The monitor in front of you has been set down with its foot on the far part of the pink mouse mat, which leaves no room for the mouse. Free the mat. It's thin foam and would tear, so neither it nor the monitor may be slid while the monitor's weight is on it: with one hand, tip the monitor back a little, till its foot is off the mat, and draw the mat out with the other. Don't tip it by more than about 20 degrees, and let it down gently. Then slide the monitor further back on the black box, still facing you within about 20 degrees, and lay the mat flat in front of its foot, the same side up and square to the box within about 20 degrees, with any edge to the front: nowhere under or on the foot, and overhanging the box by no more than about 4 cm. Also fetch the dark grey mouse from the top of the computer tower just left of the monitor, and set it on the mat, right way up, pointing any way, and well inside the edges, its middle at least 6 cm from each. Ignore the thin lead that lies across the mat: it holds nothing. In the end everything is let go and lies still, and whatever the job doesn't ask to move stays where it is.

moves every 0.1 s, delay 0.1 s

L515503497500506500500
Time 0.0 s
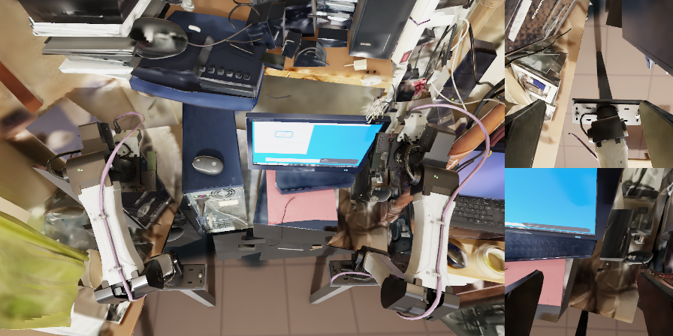C559 R595676366495557582600502504087 L419674338497588548600501504087

L529505493499513500500
L534506492500514500500
L535504488501514500492
L536505487501513500492
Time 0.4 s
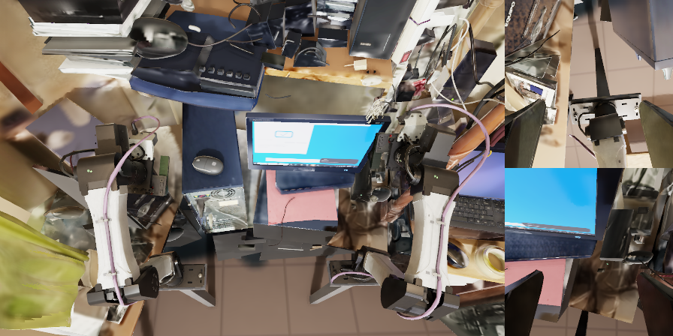C559 R595676366495557582600502504087 L427676337505589546599501488086

L532504489500511500494
L533505490500511500495
L534506491500511500495
L531506491500510500500
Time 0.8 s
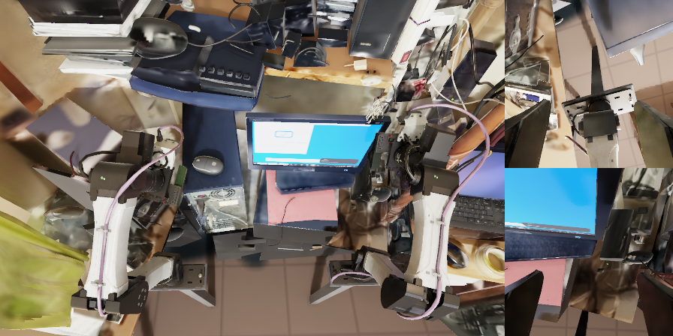C559 R595676366495557582600502504087 L442678333514589543594501466075

L531505491501510500500
L533504492502510500500
L530504493502509500500
L531504493502509499492
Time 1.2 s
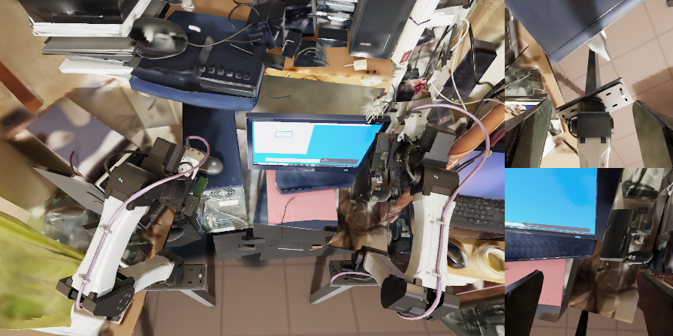C559 R595676366495557582600502504087 L452680329521590539587501451075

L533505494501510500492
L532505495501510500495
L534507496500511500500
L536508497500511500500
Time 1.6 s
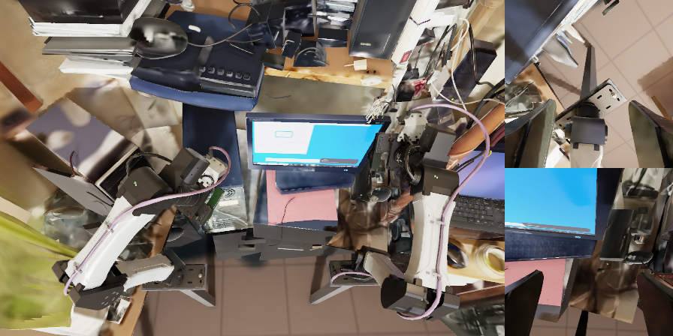C559 R595676366495557582600502504087 L463681325528589535578501437067

L534508497500510500500
R487496502505498501488 L537510498501512499492
R475491504511495502488 L537511498501513499492
R472488504513495502492 L533510499501512499495
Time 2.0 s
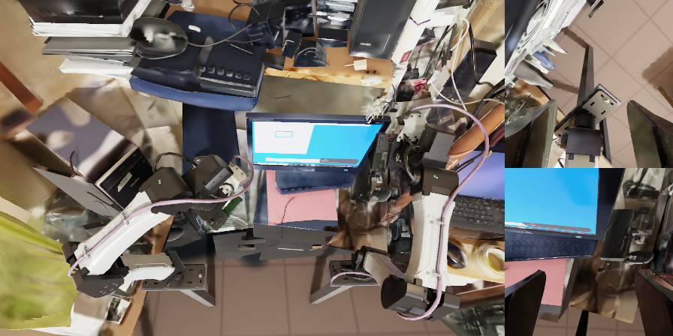C559 R592677366492556582600503508075 L475685322532590529566500425060

R472480507517496503487 L535515501500513500495
R472475511520497503487 L537519502500515501495
R475478511519498503493 L534518502499515501500
R475477511519499504487 L534522504498515504500
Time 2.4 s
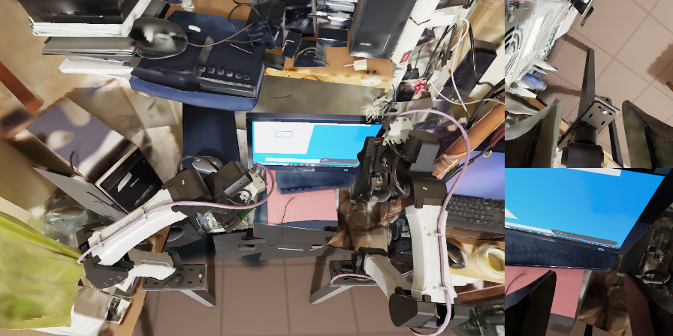C559 R580675367483546587598503517063 L485690322533591524556502417055

R476474512520499504487 L533526505497514506500
R476473512520499504492 L532526504497514507500
R476472512520499505487 L531529506496514507493
R477471512520500505488 L529529509497513507493
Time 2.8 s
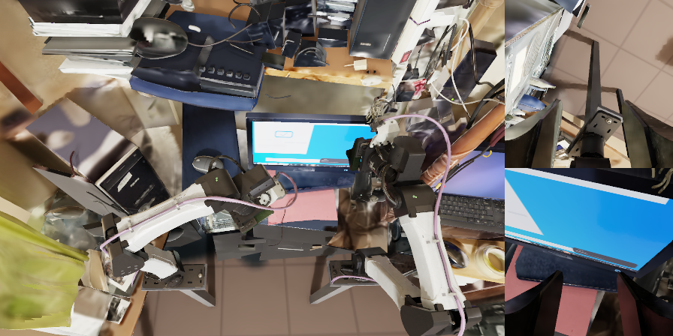C559 R572673369478535591597502523047 L493699324527595518547503412054

R476471511521499506493 L529530511497513507500
R485474509518501505500 L523519507498511504500
R486473509517501506487 L524517508498511503500
R484472509518501506487 L526517509498512503500
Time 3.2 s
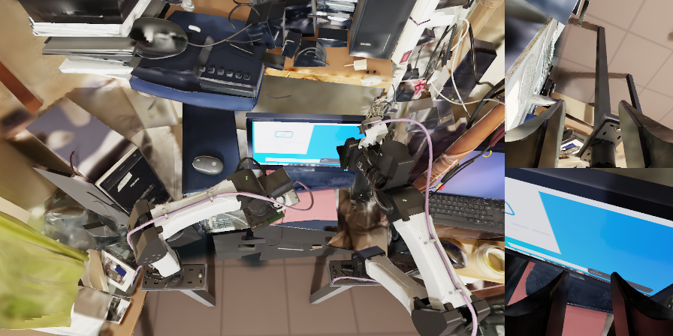C559 R564671371473524593596500528036 L499710327518598512538504408049

R477473509519499506493 L530525511497513505500
R484476507516500506500 L523522507497511504500
R486476509513505505487 L522523507496511505493
R485477512510509504487 L523521508496511505493
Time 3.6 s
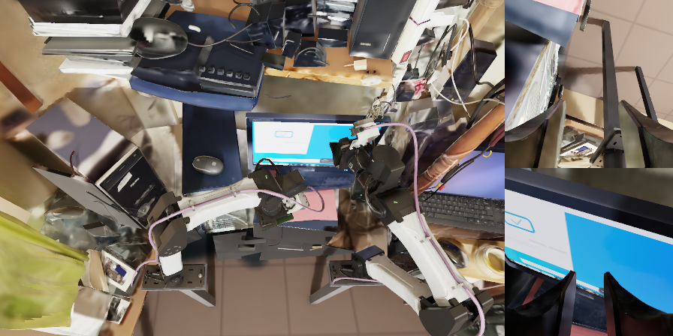C559 R557667373469512594595499531021 L506719330512599507529504404046

R481481513508510503492 L527525510496512506500
R489483513506510503500 L520523506496510506500
R496479512507511504487 L516520503496510506500
R498472509508511506487 L514514502497509505500
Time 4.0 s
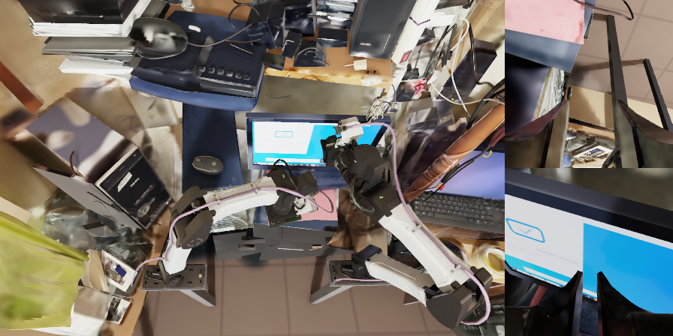C559 R550671376474514595596496527003 L514728334507600504521503402043

R495468508509509507500 L514512502497508505500
R495471508508508507500 L509513500496507506500
R497475507507507506500 L504512499496507506500
R498476506506506506500 L500509497496506506500
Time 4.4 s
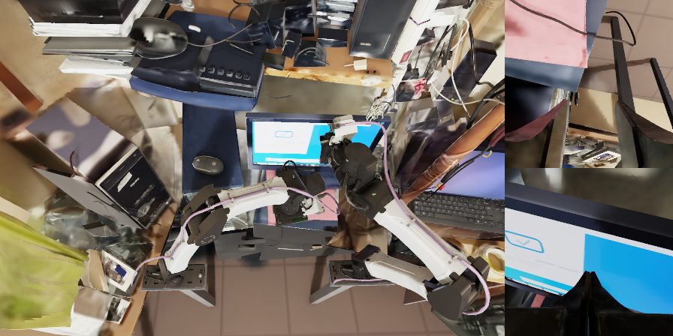C559 R548669377478512597597495522000 L519732336506600504516503401043

R497476505506505506500 L499507496496505506500
R497476504506505507500 L500506496496505506500
R496478504506505507500 L500507496496505507500
R496478504506504506500 L498508495496505507500
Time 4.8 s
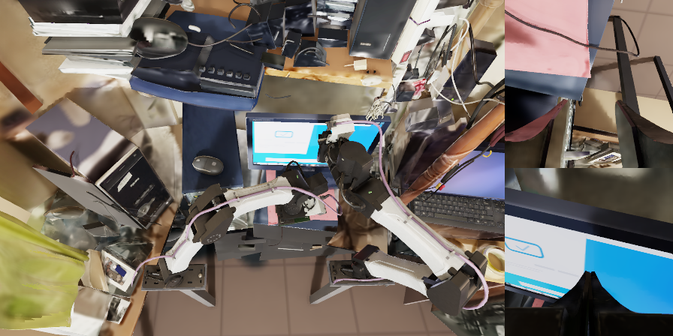C559 R547668378482511598598495519000 L521735337505600503513503401043

R497478504506504506500 L496506494496504507500
R498477503506503506500 L494503493496503506500
R499477502506503506500 L494500493496503506500
R499478502506502506500 L493500493496503505500
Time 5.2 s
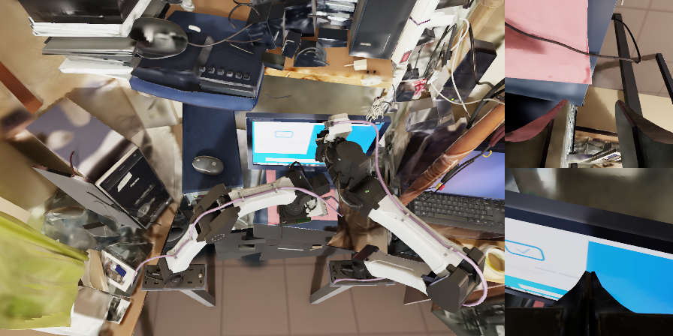C559 R546668379483511598598495517000 L522736338503600503511502401043

R499478502505502506500 L493500493496502505500
R499479502505502506500 L493501493496502506500
R499482501505502505500 L494501493497502505500
R500490501503501504500 L495501494497501504500
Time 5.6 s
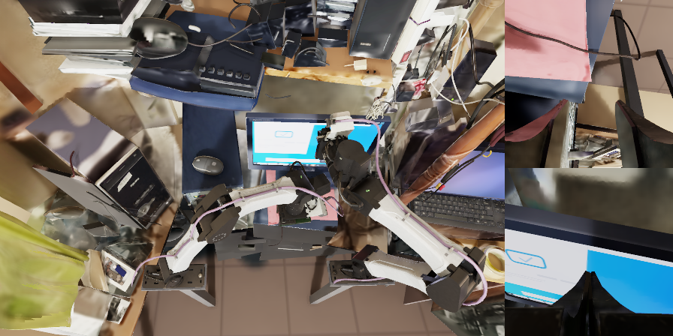C559 R546664379484507598599497516000 L521736337501600502510502401043

R500496500 L495500495498501502500
L497500498
hold
hold
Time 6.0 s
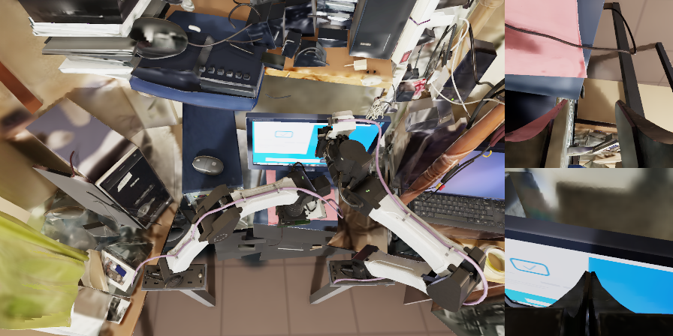C559 R546663379485505599599499515000 L520736336498600500508500400043

hold
R500501510 L498509501
R500503519500499500500 L496517502
R500503523 L495525503
R501504522500499499500 L497528505
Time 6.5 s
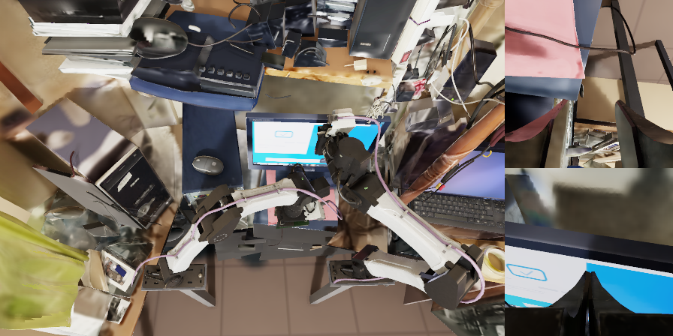C559 R547664384488505599599499513000 L518740335496600498508499400043

R500500517501499500500 L500528508502499497500
R501497515502500500500 L501528510502498496500
R502496515 L502521510502498496500
R503496518502500500500 L503514509502498497500
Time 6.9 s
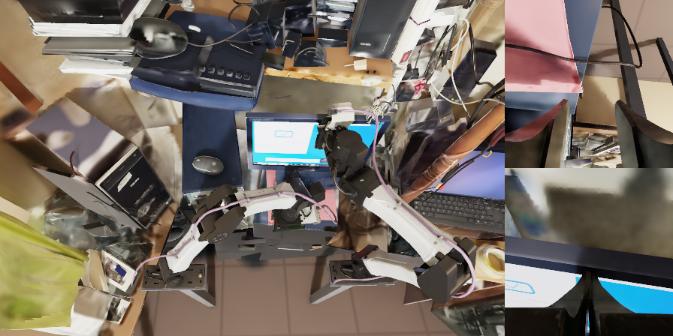C559 R548664388489505599599499511000 L517746335496600498508499400043

R503496522 L504509508502499497500
R502496523 L503508506
R502496522 L502508505
R503498518 L501508505
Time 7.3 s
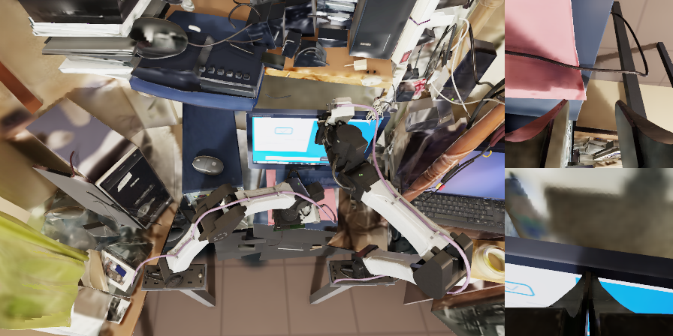C559 R548663392489505599599499511000 L518747336498600499508499400043

R503498516 L500507504
R503498517 L500505503
R503498518 L500502502
R503498519
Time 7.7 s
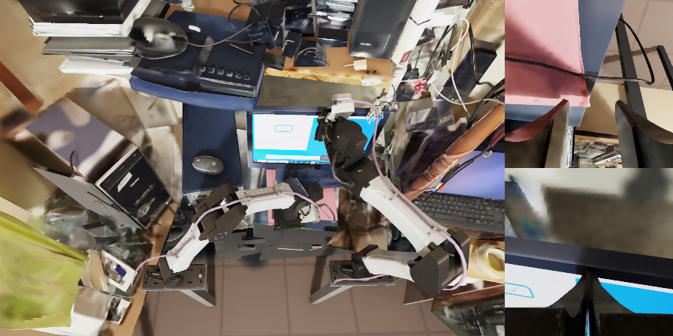C559 R548662393488505599599500512000 L518748337499600500509500400043

R503499518
R503499515
R503500512
R503500510
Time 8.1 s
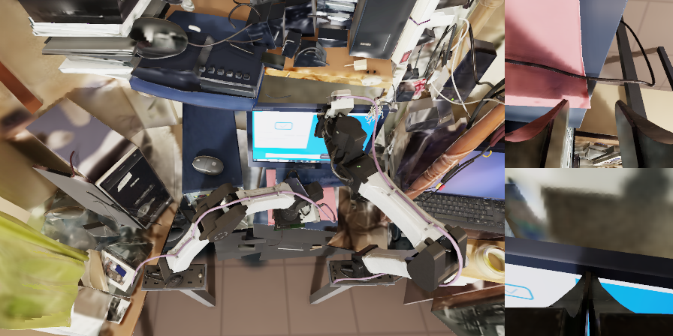C559 R548662396488505599599500512000 L518749337499600500509500400043

R503501510
R503501510
R503500510
R503500510
R503500510
R503500510 L499503500
R503501510 L499505500
R503500510 L500507500
R503500510 L502509501
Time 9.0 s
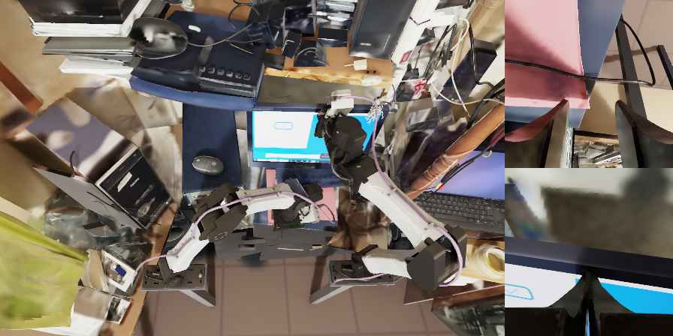C559 R548662396488505599599500512000 L517749337498600499509499400043

R503501510 L502510501
R503501510 L502510501
R503501510 L500500500
R503500510
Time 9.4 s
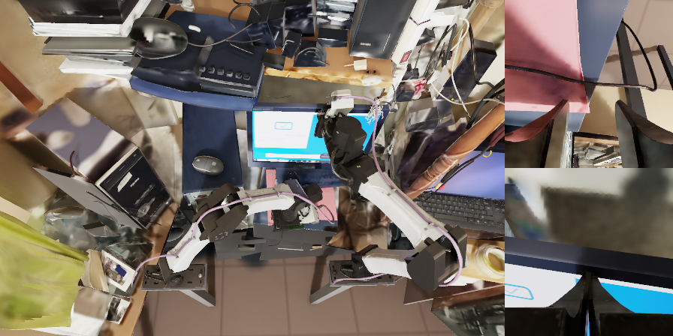C559 R548662396488505599599500512000 L517750337498600499509499400043

R503500510
R503501510
R503501510 L500500500500500500460
R503501510 L500500500500500500460
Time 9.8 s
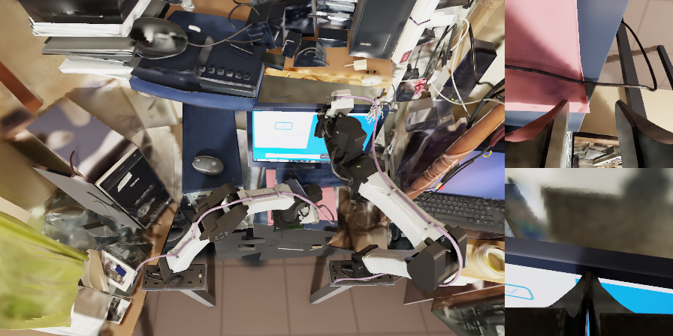C559 R548662396488505599599500512000 L517750337498600500509501400024

R503500510 L501500498499500500475
R503500510 L501500497499500499492
R503501510 L501500497499500500492
R503501510 L501500497499500500492
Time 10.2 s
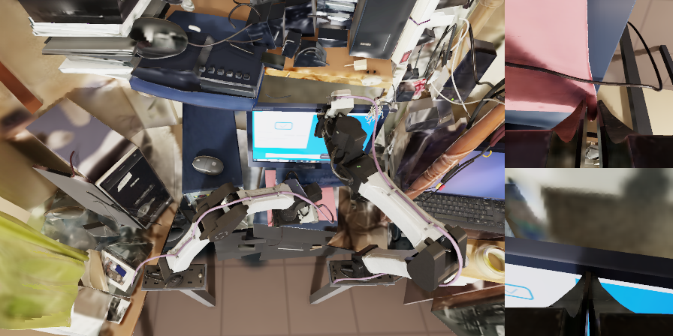C559 R548662396488505599599500512000 L517750337498600500509501400008

R503500510 L502494484
R503500510 L501488471
R503500510 L499488458
R503500510 L499489448
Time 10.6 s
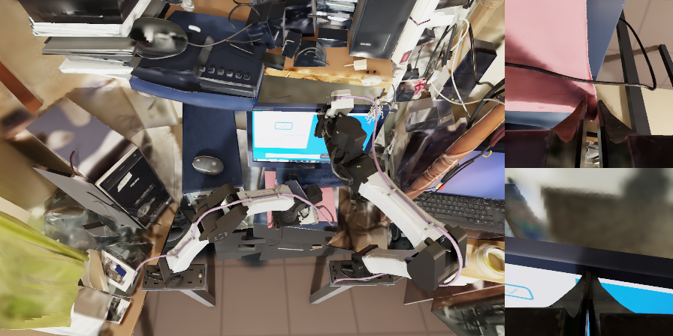C559 R548662396488505599599500512000 L516750332496600500508500400009

R503501510 L501488452
R503501510 L503486458501497496492
R503501510 L506483463503496493492
R503500510 L507481467503495492492
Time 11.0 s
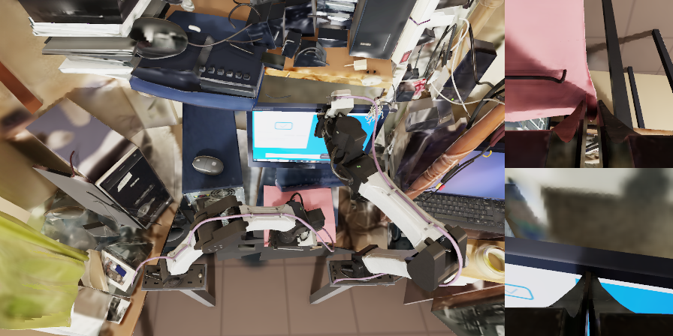C559 R548662396488505599599500512000 L512752316491600497506498400009

R503501510 L510482477503496492492
R503500510 L510484481503496493492
R503500510 L509485484503496494492
R503500510 L507485484502496494492
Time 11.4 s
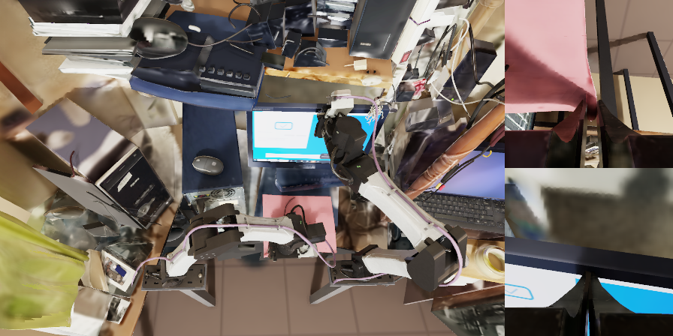C559 R548662396488505599599500512000 L512751308492600498507499400009

R503501510 L507484484502497494492
R503500510 L507484487502497493492
R503500510 L508484490502497493492
R503501510 L508484491502497494492
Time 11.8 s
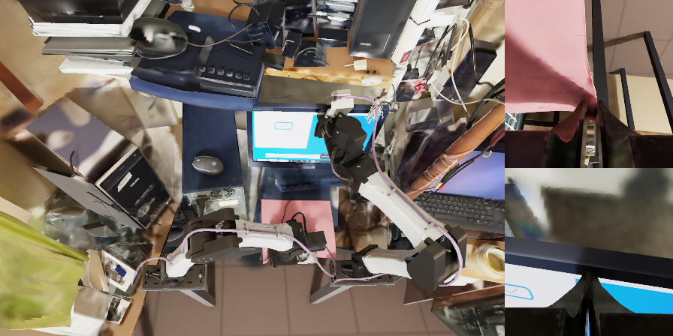C559 R548662396488505599599500512000 L512751304492600498507499400009

R503500510 L509485491502498494492
R503500510 L508485491502498494492
R503501510 L508485492502498494492
R503500510 L507485495502498494492
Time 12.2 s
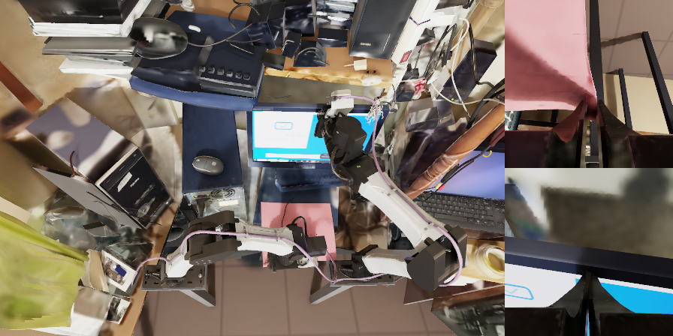C559 R548662396488505599599500512000 L512751301492600498508499400009

R503500510 L508484498502498494492
R503501510 L508484499502498494492
R503501510 L508484500502498494492
R503500510 L508484500502498494492
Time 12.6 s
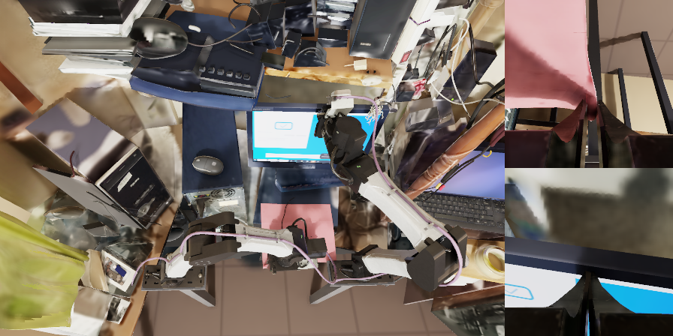C559 R548662396488505599599500512000 L512751300492600498508499400009

R503500510 L508484500502499494492
R503500510 L507486500502499494492
R503501510 L505491500501499496492
R503500510 L502497501
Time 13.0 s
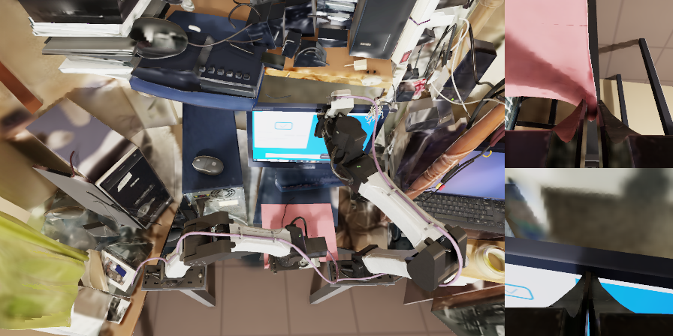C559 R548662396488505599599500512000 L513746300498600499509499400009

R503501510 L501502501
R503500510 L501502501
R503501510 L501502501
R503500510 L500502501
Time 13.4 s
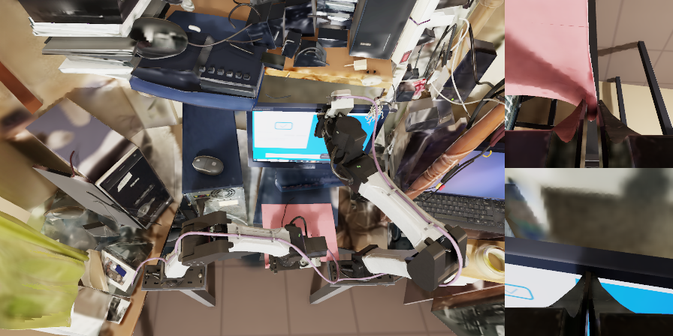C559 R548662396488505599599500512000 L514746300498600499510499400009

R503501510 L500502501
R503501510
R503500510
R503501510
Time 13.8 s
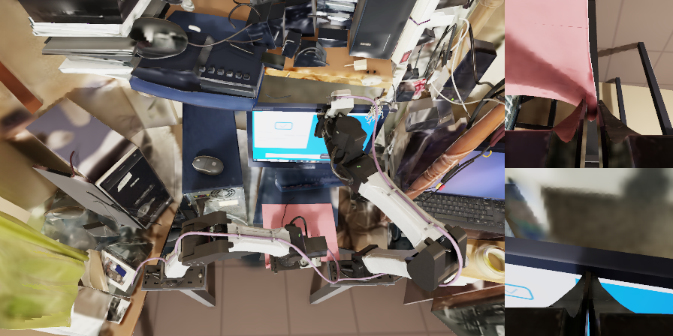C559 R548662396488505599599500512000 L514746300499600499510499400009

R503501510 L499502500
R503500510
R503500510
R503500510
R503500510
R503500510
R503501510
R503500510
R503502503
R502503496
R502504490501499499500
R501506483
R502505484
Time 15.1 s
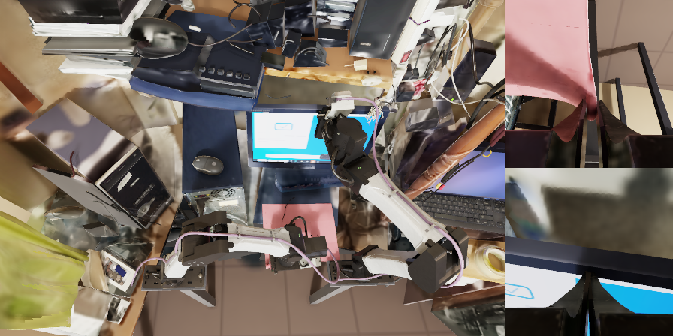C559 R548662393488505599599500512000 L514747300499600499510499400009

R502505486
R502504490501500500500
R501506491
R500505490501498499500
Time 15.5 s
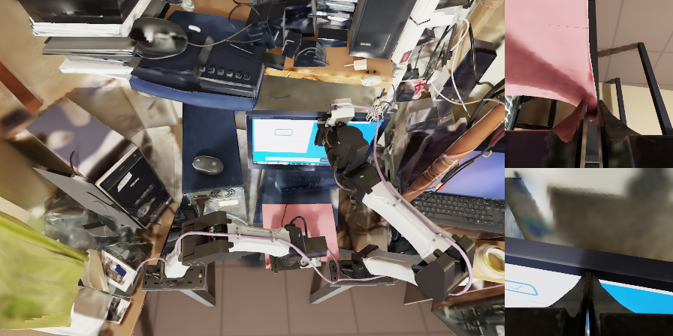C559 R547663388487505599599499513000 L514747300499600499510499400009

R498505489
R497504488501497500500
R496503487501497500500
R497515481501497500514
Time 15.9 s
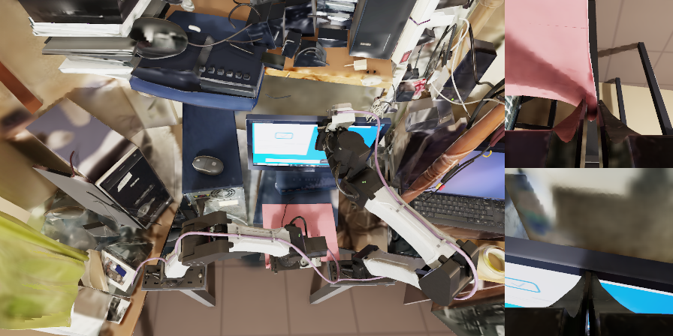C559 R547663385486505599599499514000 L514747300499600499510499400009

R499529471499498499509
R502528477499499498506
R504531487499502499511
R506537496500504500514
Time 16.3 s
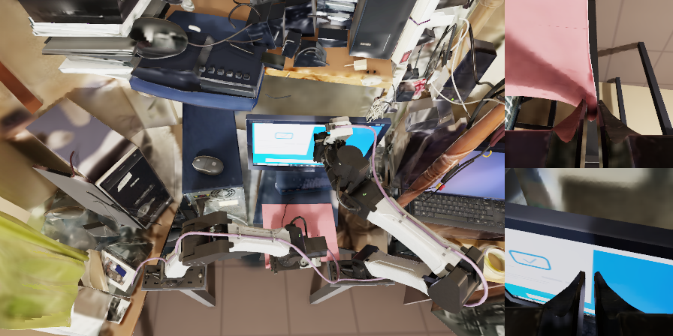C559 R545668379483504598599500517013 L514747300499600499510499400009

R505548496499505499509
R505549497500505499517
R505544498502505501517
R505545501502506501510
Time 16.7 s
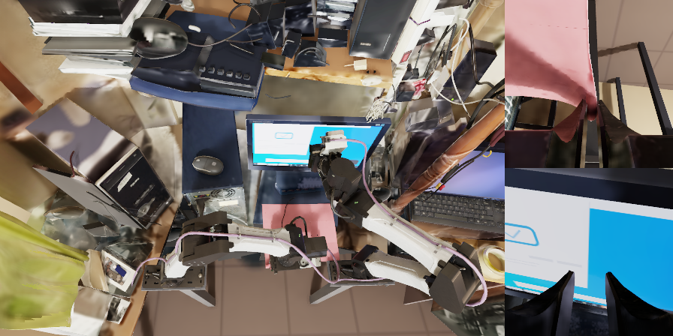C559 R546683378487505599599498513038 L514747300499600499510499400009

R503536501501505501500
R503536501501504501516
R504537500502504502516
R505547500501505500509
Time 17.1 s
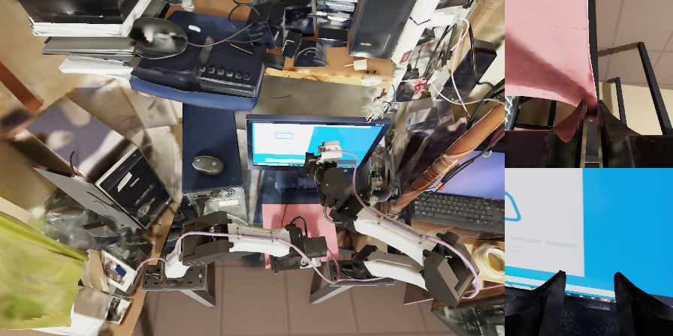C559 R547694379492504600600499508054 L514747300499600499510499400009

R504539499500504500500
R504535499501504501516
R505533499502504502516
R506545499501505501510
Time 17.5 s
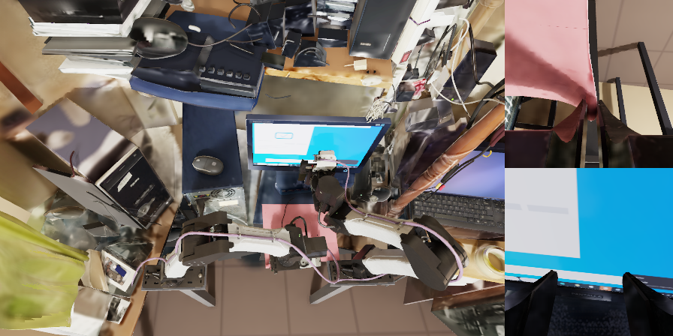C559 R547706380496505600600498504069 L514747300499600499510499400009

R506537497501504500500
R506533497502504502516
R506526498503504503516
R506531498502504502510
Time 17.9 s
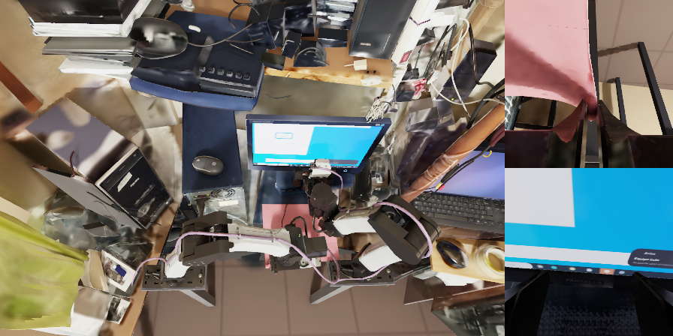C559 R548719380501506600600498500085 L514747300499600499510499400009

R507529497501504501500
R506520500502503502500
R506514502502502502500
R506511504
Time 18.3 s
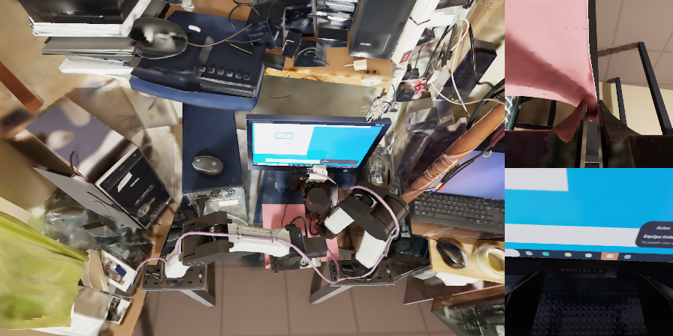C559 R548727381503505600600498497086 L514747300499600499510499400009

R506509503
R505507505
R504506507
R504507508
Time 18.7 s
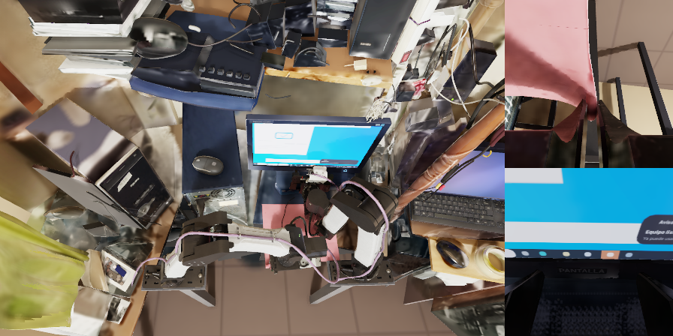C559 R548728383505503600600500495086 L514747300499600499510499400009

R503509508498499498500
R502511506498498497500
R501511503497497497500
R501510501497497497500
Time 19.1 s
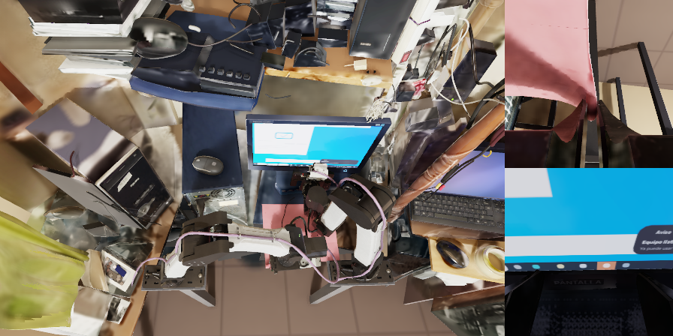C559 R549729385507503600600501493086 L514747300499600499510499400009

R501508500498497497500
R500508499498497497500
R500508499498497497500
R500508499498497497500
R501507499498497498500
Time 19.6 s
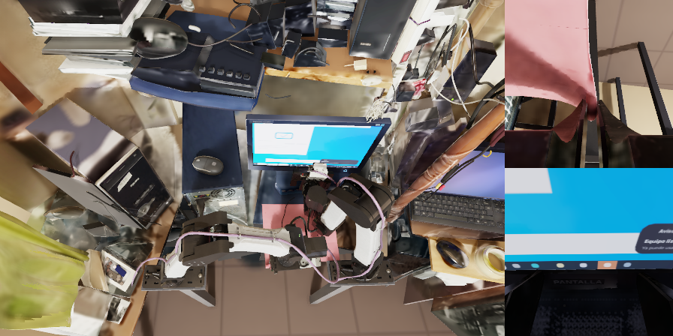C559 R549729386506503600600501494086 L514747300499600499510499400009

R501505499498498498500
R501504498
R502504498
R503504498
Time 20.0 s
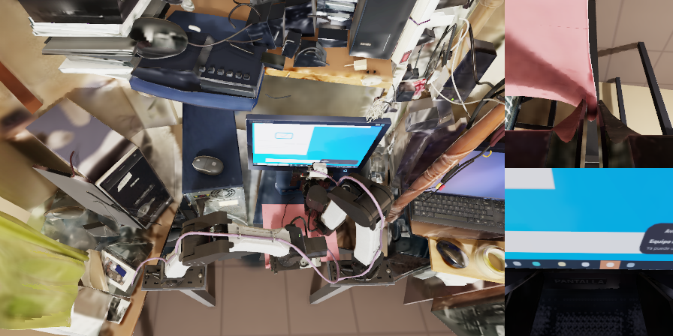C559 R549730386504503600600500496086 L514747300499600499510499400009

R503503498
R502503498
R501502499
hold
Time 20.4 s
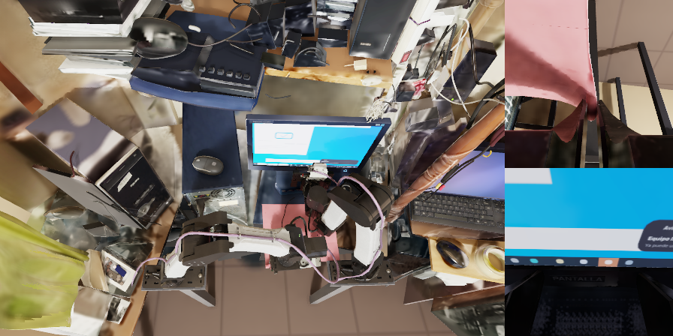C559 R549730386504504600600500496086 L514747300498600499510499400009

hold
hold
hold
hold
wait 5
